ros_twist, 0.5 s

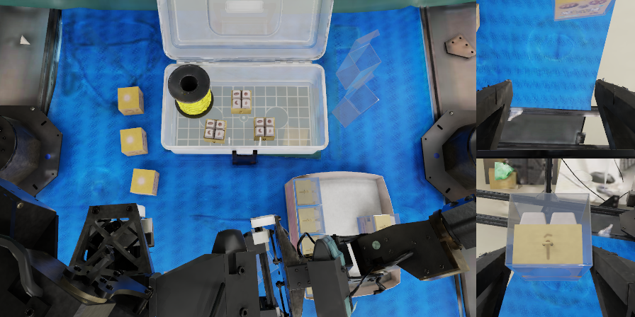R -212 37 221, -18 98 -3, 98 18 7, 50. L -198 126 291, -4 12 -99, -100 -9 3, 55. Camera -138 10 678, 20 0 -98, 1 -100 0

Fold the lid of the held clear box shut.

right_twist: {linear: {x: -0.003, y: -0.149, z: 0.009}, angular: {x: -0.38, y: -1.19, z: 0.76}}
right_gripper: {position: 0.040}
left_twist: {linear: {x: 0.192, y: 0.073, z: -0.107}, angular: {x: -0.39, y: 0.37, z: -0.26}}
left_gripper: {position: 0.055}
